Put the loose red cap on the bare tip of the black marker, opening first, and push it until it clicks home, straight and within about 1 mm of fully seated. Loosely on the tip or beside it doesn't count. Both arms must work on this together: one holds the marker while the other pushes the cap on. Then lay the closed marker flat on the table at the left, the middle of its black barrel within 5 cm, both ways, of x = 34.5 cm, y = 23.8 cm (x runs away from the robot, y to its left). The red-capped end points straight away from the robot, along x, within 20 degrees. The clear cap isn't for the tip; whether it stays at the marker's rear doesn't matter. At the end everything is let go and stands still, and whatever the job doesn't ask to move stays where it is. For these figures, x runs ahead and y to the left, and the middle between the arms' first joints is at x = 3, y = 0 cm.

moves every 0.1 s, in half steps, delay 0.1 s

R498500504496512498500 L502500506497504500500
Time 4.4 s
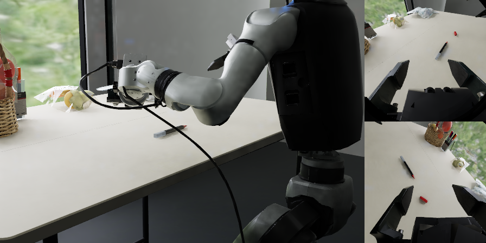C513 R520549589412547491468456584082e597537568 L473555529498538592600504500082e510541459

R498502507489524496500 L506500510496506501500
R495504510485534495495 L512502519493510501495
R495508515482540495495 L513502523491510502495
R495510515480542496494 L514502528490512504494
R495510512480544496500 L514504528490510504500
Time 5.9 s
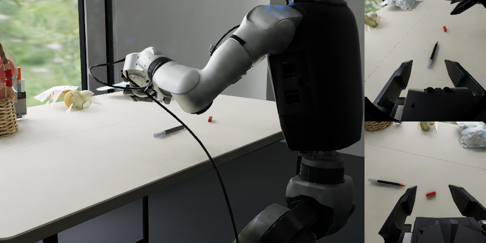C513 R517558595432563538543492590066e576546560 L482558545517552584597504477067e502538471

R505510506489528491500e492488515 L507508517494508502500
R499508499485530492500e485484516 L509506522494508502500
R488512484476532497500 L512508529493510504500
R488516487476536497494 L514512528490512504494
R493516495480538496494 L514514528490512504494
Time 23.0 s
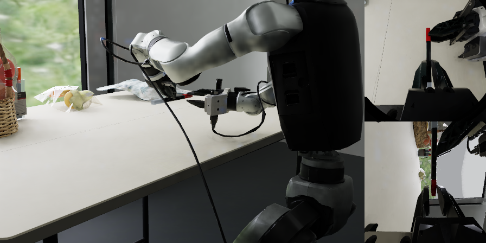C513 R501559571406497534503400498024e583541567 L494558561540572557579504439009e497528495

L490504495
L490504495
L492502497
L495502497
R513500494 L496502498
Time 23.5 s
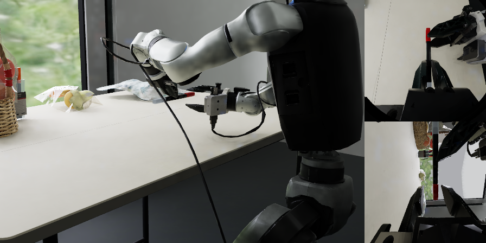C513 R501559571406497534503400498036e583542566 L494557561541571557579504439009e497528495

R526502487 L496502498
R553500488 L491502490500486500492
R571498493 L481502479501474499492
R553496496 L487500482501478499492
R540492502 L483496475503474497492
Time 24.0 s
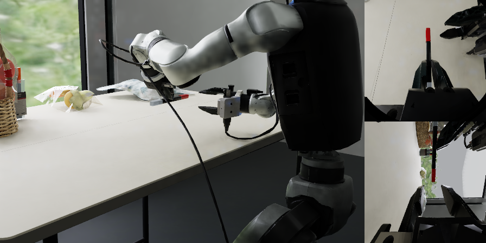C513 R511561570406498535501400497036e590541567 L491558558534572560585504447009e497529491

R540492512 L471498461502466496492
R543498521 L461504444502458496492
R530496519 L461500444503456497492
R515496511 L462502442503456497492
R508498506 L462502442503454497492
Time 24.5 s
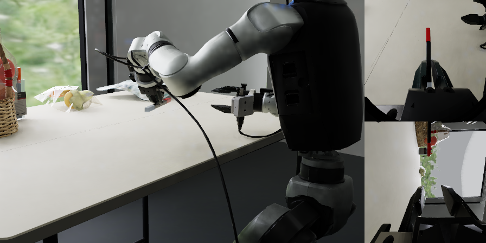C513 R518560572406496534502400497036e596537568 L484560548517572567596503473009e498533481

R504498502 L461506441503454497492
R505500503 L460508439504454499492
R504500504 L460510437503454500492
R503500503 L460512437503454500492
L461516438501454499492
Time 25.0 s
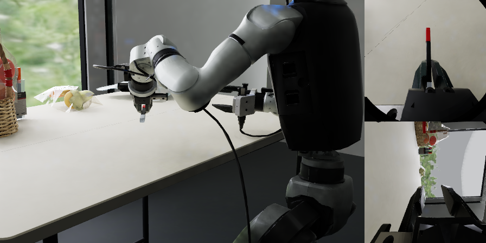C513 R519560573406496534503400497036e597537568 L475563535494571570600502507009e502538471

L464522438503454497492
L467526438501452499492
L466530437501452499492
L468534443500456500492
L471536449499460501492
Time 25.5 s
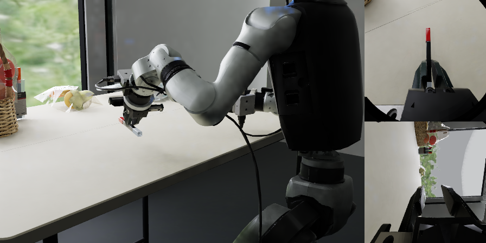C513 R519560573406496534503400498036e597537568 L468568523472570565591499541009e509544467

L480534459499468501492
L489522472499482501492
L491522478497482500492
L493524483497480500492
L496530480497478497492
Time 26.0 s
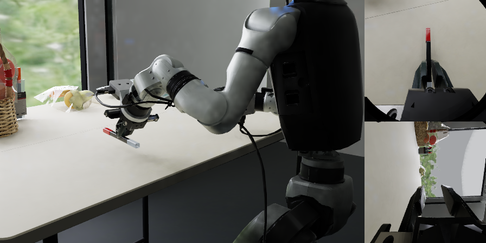C513 R519560573406496534503400498036e597537568 L464573517459569559581499558009e514548467

L497528479496480498492
L500526482496484498492
L502526485495486497492
L501526486496486498492
L502528487496484496492
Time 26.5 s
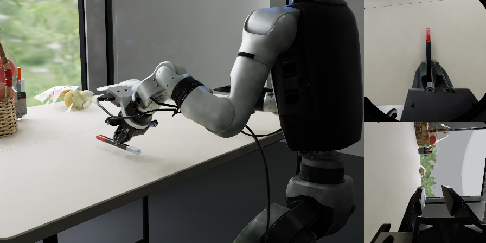C513 R519560573406496534503400498036e597537568 L462576515452569553573499568009e517551470

L504524489497488497492
L504520489495494497492
L506516492
L507516493
L507516493
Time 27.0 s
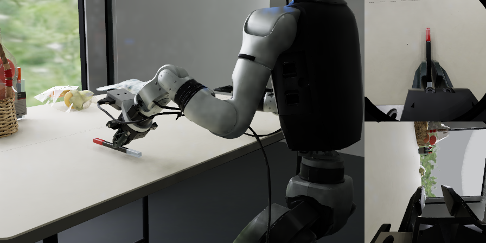C513 R519560573406496534503400498036e597537568 L462577514448569551569499572009e519552472

L509516495
L507514496
L504510499
L503506500
L501502499
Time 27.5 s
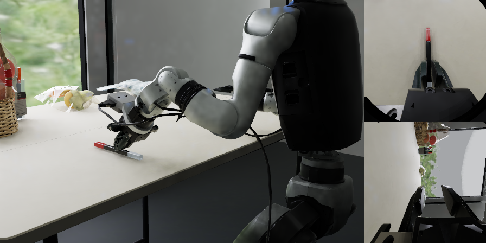C513 R519560573406496534503400498036e597537568 L463579514449571549569499572009e519553472

hold
L500500500500500500524
L500500500500500500524
L500500500500500500519
hold
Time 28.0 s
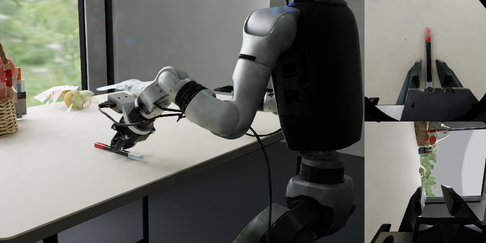C513 R519560573406496534503400498036e597537568 L463579514450571549569499572030e519553472

hold
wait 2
L501478499
L501456499
L504426496508500509500
L506408498517500519500
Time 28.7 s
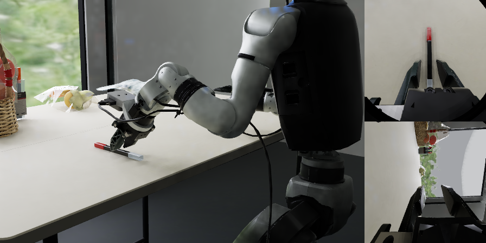C513 R519560573406496534503400498036e597537568 L463576513449572547568500573032e518552472

L511418498520502522500
L512434495517502519500
L508458501512502513500
L504476502507502507500
L504488504
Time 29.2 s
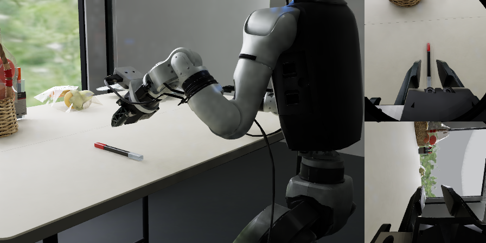C513 R519560573406496534503400498036e597537568 L464564511442561554568501573032e519552470

L503492503
L503492503
L503492503
L501494501
hold
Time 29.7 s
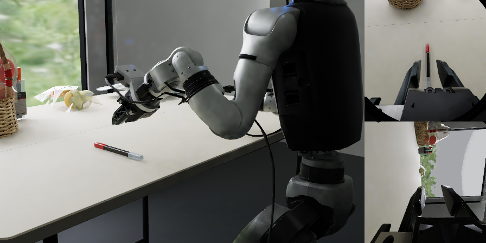C513 R519560573406496534503400498036e597537568 L464563512441560555568500573032e519552470

hold
hold
hold
hold
hold
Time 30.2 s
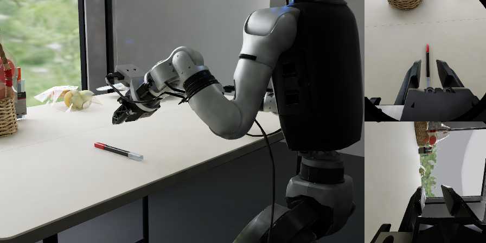C513 R519560573406496534503400498036e597537568 L465563512441560555569500573032e519552470

hold
hold
hold
hold
hold
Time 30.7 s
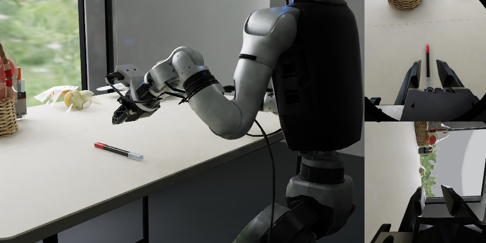C513 R519560573406496534503400498036e597537568 L465563512441560555569500573032e519552470

hold
hold
hold
hold
hold
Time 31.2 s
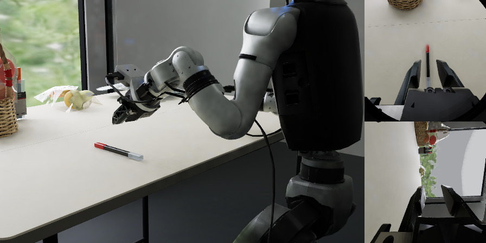C513 R519560573406496534503400498036e597537568 L465563512441560555569500573032e519552470

done
